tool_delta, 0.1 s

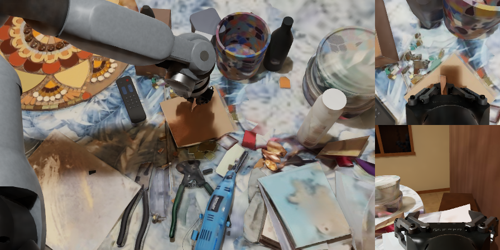R 467 836 130, 58 26 77, 80 2 -61, 102. L 21 968 488, 7 98 20, 94 1 -35, 12. Camera 993, 0 92 40, 100 0 0

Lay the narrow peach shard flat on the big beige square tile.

L500505505500500501488
